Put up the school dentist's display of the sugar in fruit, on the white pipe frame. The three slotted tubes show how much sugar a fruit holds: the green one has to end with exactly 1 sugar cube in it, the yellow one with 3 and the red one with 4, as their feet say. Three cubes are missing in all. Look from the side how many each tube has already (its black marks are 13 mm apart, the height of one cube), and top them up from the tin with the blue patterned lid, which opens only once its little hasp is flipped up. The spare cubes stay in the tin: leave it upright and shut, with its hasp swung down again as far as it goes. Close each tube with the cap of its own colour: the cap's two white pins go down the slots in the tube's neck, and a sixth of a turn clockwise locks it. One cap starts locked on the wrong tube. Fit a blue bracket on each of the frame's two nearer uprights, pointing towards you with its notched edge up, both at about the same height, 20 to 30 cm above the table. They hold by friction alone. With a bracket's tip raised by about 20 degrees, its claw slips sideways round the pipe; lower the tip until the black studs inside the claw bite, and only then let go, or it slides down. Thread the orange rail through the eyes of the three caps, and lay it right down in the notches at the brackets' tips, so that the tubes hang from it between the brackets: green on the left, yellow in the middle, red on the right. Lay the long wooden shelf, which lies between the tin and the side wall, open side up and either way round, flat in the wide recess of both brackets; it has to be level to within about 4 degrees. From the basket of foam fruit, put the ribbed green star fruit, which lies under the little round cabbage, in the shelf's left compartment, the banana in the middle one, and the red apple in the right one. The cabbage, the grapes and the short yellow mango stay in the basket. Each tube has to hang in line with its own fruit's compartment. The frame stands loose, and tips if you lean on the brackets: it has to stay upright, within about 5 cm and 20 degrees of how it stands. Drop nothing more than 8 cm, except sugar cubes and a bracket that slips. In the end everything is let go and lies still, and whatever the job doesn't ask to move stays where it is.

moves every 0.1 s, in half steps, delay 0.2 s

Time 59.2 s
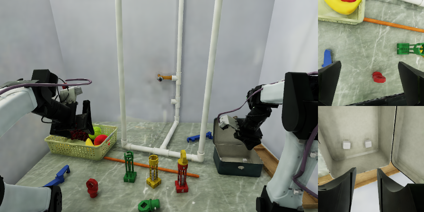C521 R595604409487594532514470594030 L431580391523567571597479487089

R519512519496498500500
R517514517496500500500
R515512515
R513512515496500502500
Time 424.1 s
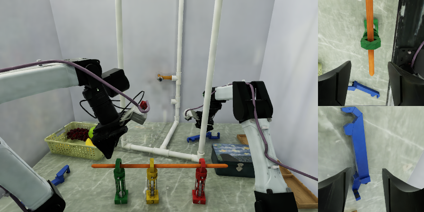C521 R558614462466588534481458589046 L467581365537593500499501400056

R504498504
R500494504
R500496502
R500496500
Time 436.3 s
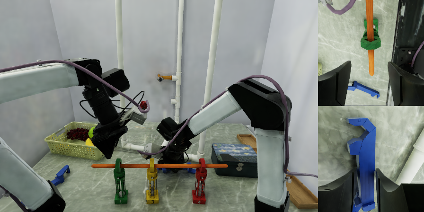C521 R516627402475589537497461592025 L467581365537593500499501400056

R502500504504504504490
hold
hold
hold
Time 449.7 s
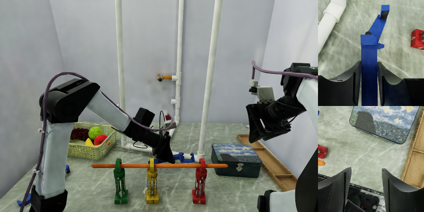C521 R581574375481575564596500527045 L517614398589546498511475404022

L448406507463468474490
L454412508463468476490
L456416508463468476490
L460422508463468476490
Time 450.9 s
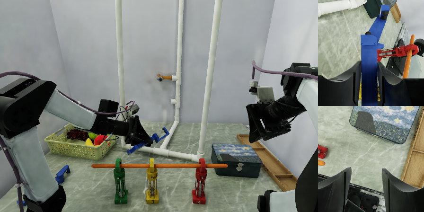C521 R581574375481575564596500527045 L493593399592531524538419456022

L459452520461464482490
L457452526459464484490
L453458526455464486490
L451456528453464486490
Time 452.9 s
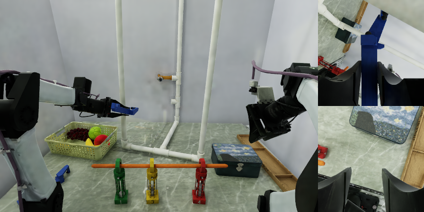C521 R581574375481575564596500527045 L469571423579537548514412545022

L491468514508498500490
L493466514508498500490
L493468512508498500490
L493466512508498500490
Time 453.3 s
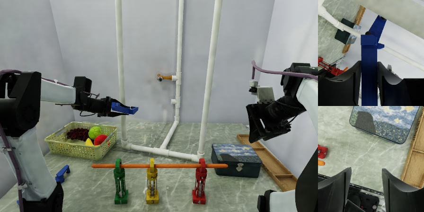C521 R581574375481575564596500527045 L469571423579538548514412545022

L493470510506498500490
L496482504
L498494500
L502502496
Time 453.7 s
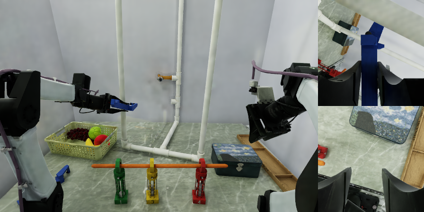C521 R581574375481575564596500527045 L468566425579536550514410542022

hold
hold
hold
L494500502
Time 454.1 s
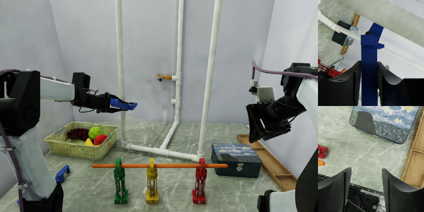C521 R581574375481575564596500527045 L468567425579536550514411543022

L488502505
L480502507
L475502511
L473502511
L473502511
L474504509
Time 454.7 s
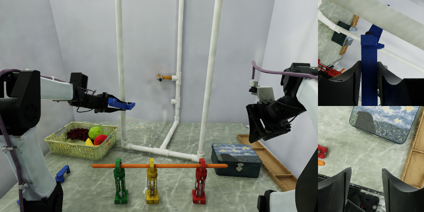C521 R581574375482575564596500527045 L464567426578536551512411544022

L474502507
L476504505504504502490
L478504503506504502490
L486504503506504502490
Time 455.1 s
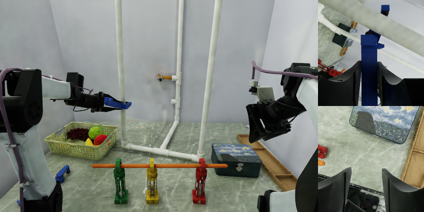C521 R581574375482575564596500527045 L460566428578536551512411544022

L492508500514504499490
L498512500520504497490
L498516498528504495490
L500520496530502493490
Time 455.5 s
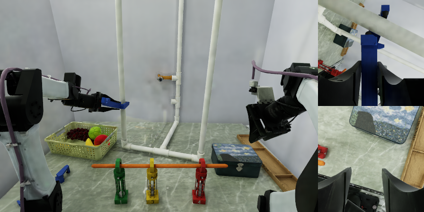C521 R581574375482575564596500527045 L458566429579533552512409540022

L500510496530502493490
L500498498532500494490
L500488498528500497490
L498486498522500497490
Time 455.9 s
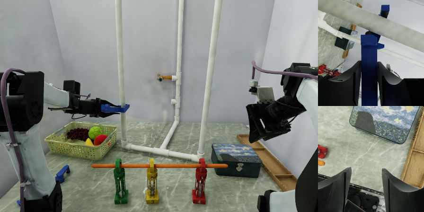C521 R581574375482575564596500527045 L458571428580526554509406533022

L498486496516500499490
L498490494512500499490
L500496492508500500490
L500498492506498500490
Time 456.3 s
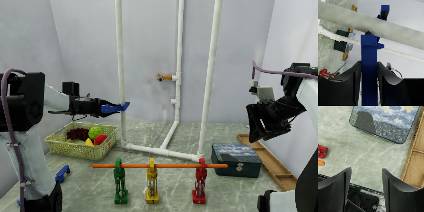C521 R581574375482575564596500527045 L458570429581522555508404526022

L500498494
L500498496
hold
hold
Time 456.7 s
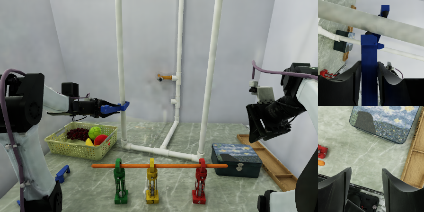C521 R581574375482575564596500527045 L458570428581520556507403524022

hold
hold
L498512498496500502490
L500524494492500500490
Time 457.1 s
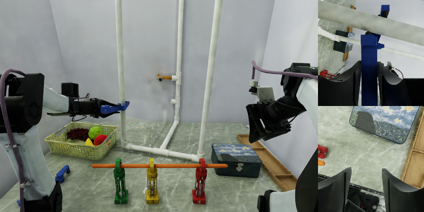C521 R581574375482575564596500527045 L458570428581520556507403524022

L500524494492500500490
L500532494494500498490
L498534496498500498490
L498532500504500496490
L498526502508500494490
L498518506512500493490
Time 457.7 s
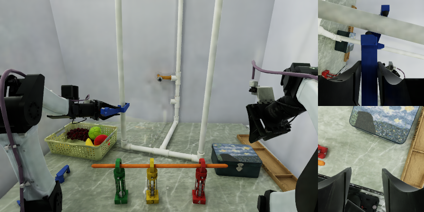C521 R581574375482575564596500527045 L458572427581519556507403522022

L498516510516500493490
L499514512516502493490
L499512512516502495490
L499510512512502495490
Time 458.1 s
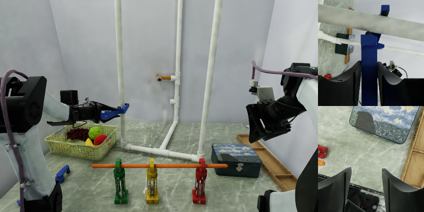C521 R581574375482575564596500527045 L458574427580513558505401516022

L500512510510502496490
L500518510508500496490
L498524510506500496490
L498522510508500496490
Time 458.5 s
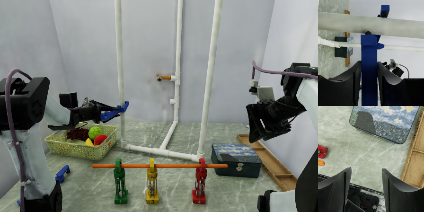C521 R581574375482575564596500527045 L458573427581506559503400506022

L499518512510500496490
L499510512512500495490
L498502510516498497490
L498500510512498497490
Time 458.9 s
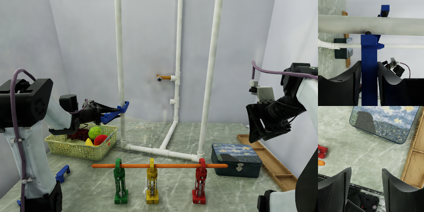C521 R581574375482575564596500527045 L458574427581501558501400501022

L498500510508498498490
L499500512508498500490
L499502512508498500490
L499502512508498502490
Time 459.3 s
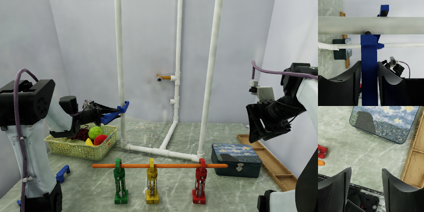C521 R581574375482575564596500527045 L458574427581499558499400499022

L499502512508498502490
L499502512506498502490
L498502510506498502490
L498500508
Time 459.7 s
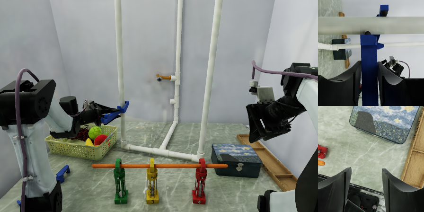C521 R581574375482575564596500527045 L458574427582497558498400498022

L498502508
L498500508
L498502508
L498502508
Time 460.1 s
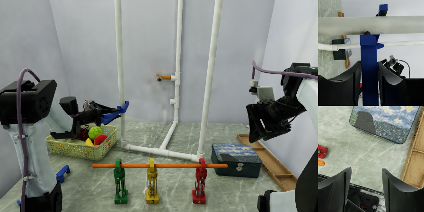C521 R581574375482575564596500527045 L458574428582497557498400497022

L498502506
L498502506
L498504506
L498506504
L498508504
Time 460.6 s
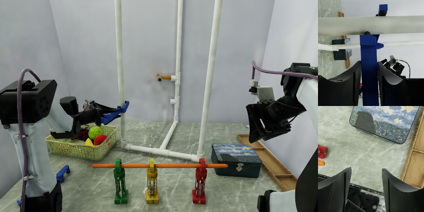C521 R581574375482575564596500527045 L458574428582497557499400496022

L500508502
L500508502
L500508502
L498508502
L498508502
L498508502
L498508502
L498508502
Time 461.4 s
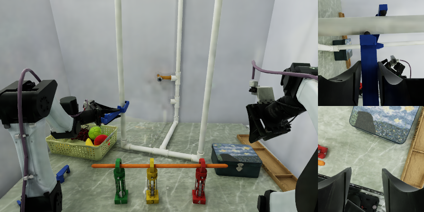C521 R581574375482575564596500527045 L458574428582496557499400495022

L500508502498498502535
L500508502498496502535
L500508502496498500532
L502504496490500494500
L502504492488504493500
L502502492488504493500
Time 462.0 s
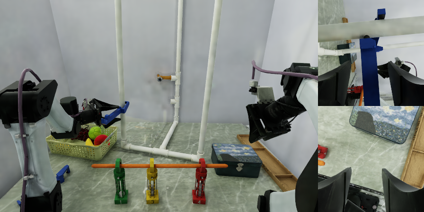C521 R581574375482575564596500527045 L458575429580496560503401490056

L502502492490504494500
L504504492492504496500
L504504492494504498500
L502504494494502498500
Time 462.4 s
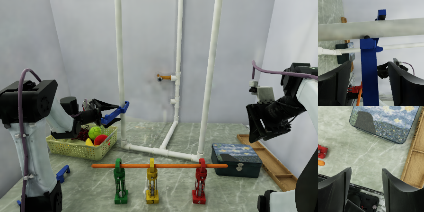C521 R581574375482575564596500527045 L458574429580496560500400493056

L502504494
L495504488
L487504483
L473502473
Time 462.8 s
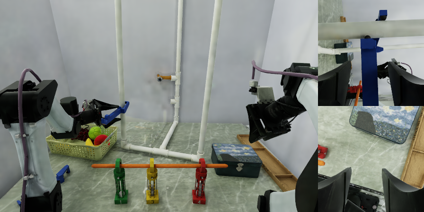C521 R581574375482575564596500527045 L458575429580497559499400495056

L460498468
L454492460
L456486456506504502500
L460486458510498507500
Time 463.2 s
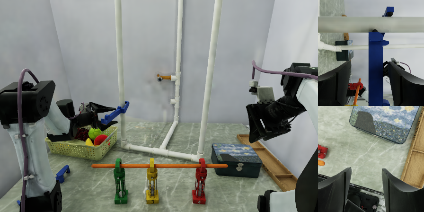C521 R581574375482575564596500527045 L452577426580499561498400500056

L464486460515494511500
L466494470519482523500
L465506480520474531500
L460524492516468539500
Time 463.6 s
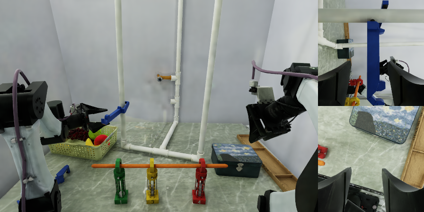C521 R581574375482575564596500527045 L445576421577499564501400497056

L452538504512464543500
L444556511506462548500
L438566511502462550500
L436572507499466554500
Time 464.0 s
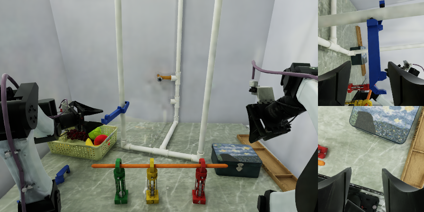C521 R581574375482575564596500527045 L441576420569504572517402490056

L434572501497468558500
L434572495493474560500
L431568489493478562500
L431562483489484565500
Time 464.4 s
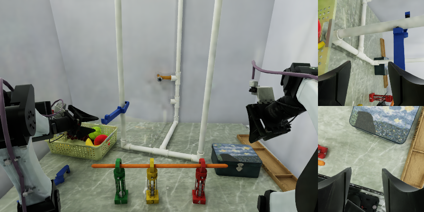C521 R581574375482575564596500527045 L431587420552521582542409497056

L429554479489488567500
L429546473487494569500
L428542467487498569500
L430540457483504567500
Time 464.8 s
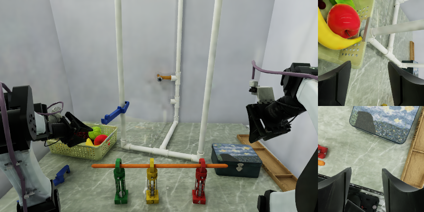C521 R581574375482575564596500527045 L422597416539540583564423507056

L434540451481506565500
L435534443479512563500
L439530437477516563500
L441524433475520561500
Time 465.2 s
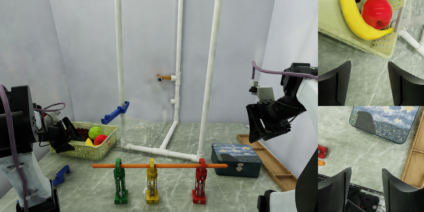C521 R581574375482575564596500527045 L414605409527557577582444513056

L442522429473522559500
L446518425471526556500
L448516422468528552500
L452512420466532550500
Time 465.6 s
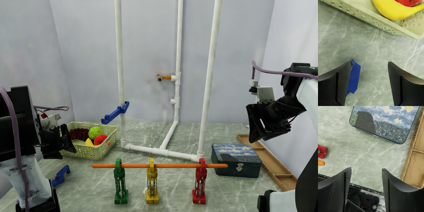C521 R581574375482575564596500527045 L407611399517573567594467512056

L456510420466534548500
L458506420466538544500
L460504422464540540500
L462500426464542538500
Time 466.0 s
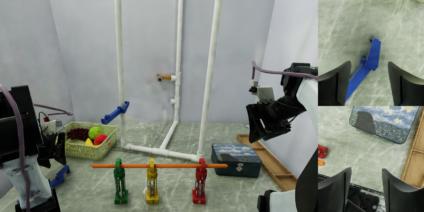C521 R581574375482575564596500527045 L401614388510585552599487502056

L466500428462544534500
L475498447471534525500
L478498451471534521500
L478498455471532519500
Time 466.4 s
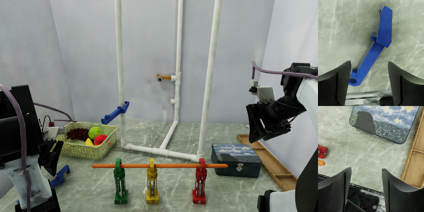C521 R581574375482575564596500527045 L398616378506593536599500485056

L480498463475530515500
L482498467473530515500
L485498471475530513500
L485496473475530511500
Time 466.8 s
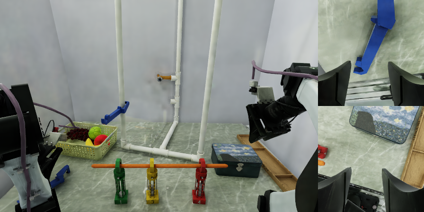C521 R581574375482575564596500527045 L396617373503597526597503474056

L489494479480526509500
L489494483478528509500
L491496484476532509500
L491498484474532507500
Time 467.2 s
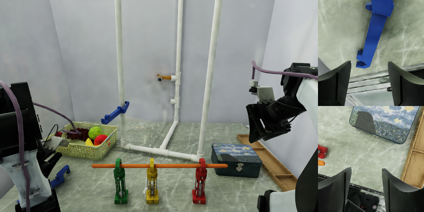C521 R581574375482575564596500527045 L394618369502599515593504462056

L491498486476530507500
L491496488478526507500
L492494492484520505500
L494490494488514503500
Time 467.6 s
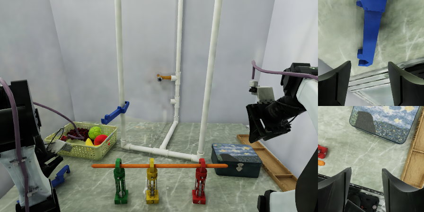C521 R581574375482575564596500527045 L394620368500600505587502450056

L494488494492510502500
L494486496494508502500
L496488496494506502500
L496488496494506502500
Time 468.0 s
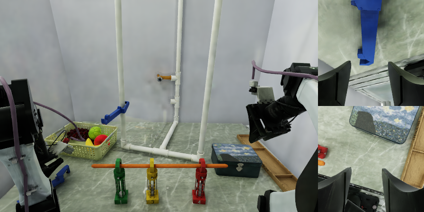C521 R581574375482575564596500527045 L393620367500600502585501447056

L498490498496504500500
L500496496
hold
hold
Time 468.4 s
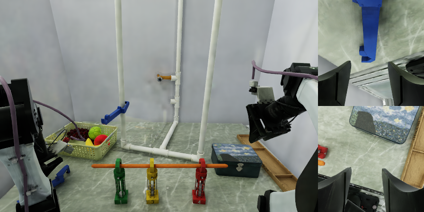C521 R581574375482575564596500527045 L393618367499600501584501445056

hold
hold
hold
L498508500500502500490
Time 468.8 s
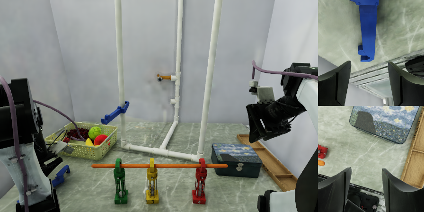C521 R581574375482575564596500527045 L393618367500600500583500445056

L498516500500502500490
L498532500500504500492
L498544500502506502500
L498546496
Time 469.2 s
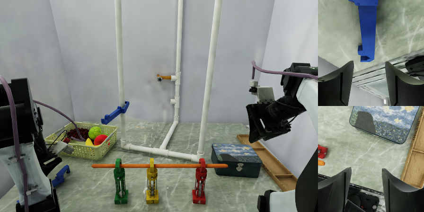C521 R581574375482575564596500527045 L393619367500600499583499444047

L500544496
L496538500
L498538500
L500536498
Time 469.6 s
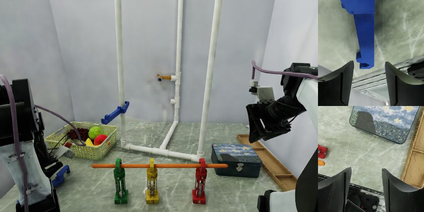C521 R581574375482575564596500527045 L393624366500600499581499442047

L500534498
L500532498
L500532498
L502528496
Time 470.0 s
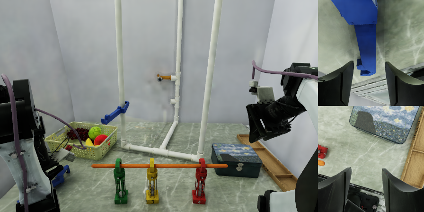C521 R581574375482575564596500527045 L393627367500600500581500442047

L502522496
L502516494
L504514494
L504514492
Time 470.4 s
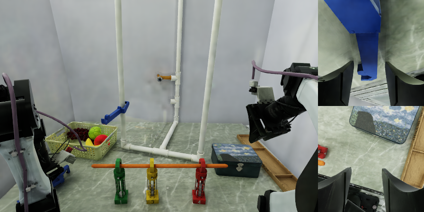C521 R581574375482575564596500527045 L392629367499600500581501442047

L506514490
L504510492
L502506496
hold
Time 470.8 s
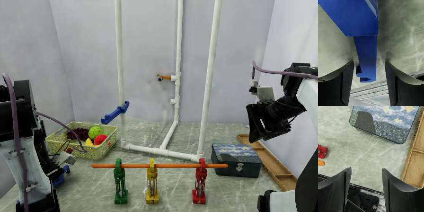C521 R581574375482575564596500527045 L393631366500600500581500442047

hold
L500502500500500500460
L500502500500500500460
L500502500500500500466
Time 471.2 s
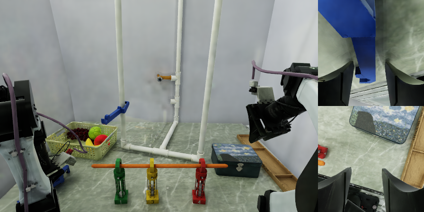C521 R581574375482575564596500527045 L393631366499600500581500442035

L502502500500500498469
L502502500500500498469
L502502500500500498469
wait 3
L502502498
L506496494498500496490
L507492490496500496490
L511468485494496494490
L513446485494494494490
L520416497500482494490
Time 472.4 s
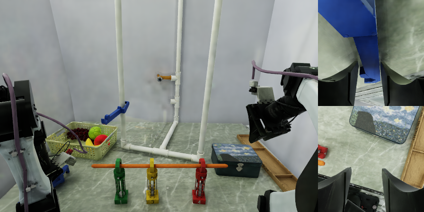C521 R581574375482575564596500527045 L393631366499600499581500441032

L523392517510470496490
L540376536520460495490
L562374545526456491490
L586374542525460487490
